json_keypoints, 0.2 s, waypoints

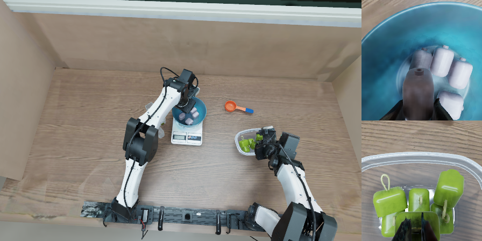R 310 -294 102, 64 15 -76, 23 -97 0, 10. L 472 37 111, 22 -17 -96, -52 -85 3, 21. Camera -18 32 928, 46 3 -89, 5 -100 0
{"right": {"points": [233.5, -312.1, 192.8, 306.6, -280.0, 102.0, 313.4, -308.7, 102.2]}, "left": {"points": [445.1, 57.9, 226.2, 461.2, 19.8, 111.7, 482.6, 54.9, 110.4]}}

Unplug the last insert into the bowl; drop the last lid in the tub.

{"right": {"points": [231.7, -314.9, 185.4, 303.6, -286.7, 93.0, 308.2, -306.1, 92.8]}, "left": {"points": [447.9, 60.4, 215.0, 469.0, 35.4, 99.1, 479.0, 52.7, 98.9]}}
